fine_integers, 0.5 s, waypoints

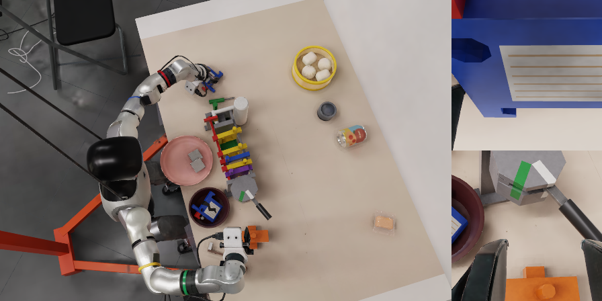R 294 -227 257, 32 71 -62, 95 -25 20, 35. L 344 418 14, 49 30 -82, -53 85 -1, 72. Camera 224 -340 1413, 7 29 -95, 97 -24 0
29404,-22750,25700,-19274,-16490,-11058,3458,34379,41812,1389,-7024,24454,2146,7185

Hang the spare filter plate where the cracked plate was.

29428,-22796,25647,-19281,-16485,-11159,3570,34379,41812,3389,-7039,24444,2143,3107
